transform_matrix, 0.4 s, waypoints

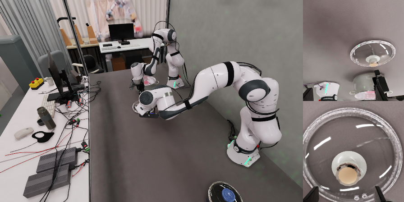R 467 -244 118, -16 9 -98, -42 -91 -1, 81. L 506 103 295, -31 -64 -71, 90 -43 -1, 88. Camera 778 856 950, -27 -75 -61, -94 34 0
right matrix: 0.895 -0.417 -0.159 0.467 -0.408 -0.909 0.088 -0.244 -0.181 -0.014 -0.983 0.118; gripper: 0.081
left matrix: 0.295 0.905 -0.307 0.506 0.643 -0.426 -0.636 0.103 -0.706 -0.010 -0.708 0.295; gripper: 0.088

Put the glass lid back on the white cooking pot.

right matrix: 0.892 -0.423 -0.161 0.466 -0.416 -0.906 0.072 -0.242 -0.176 0.003 -0.984 0.054; gripper: 0.079
left matrix: 0.295 0.905 -0.307 0.506 0.643 -0.426 -0.637 0.103 -0.707 -0.009 -0.707 0.295
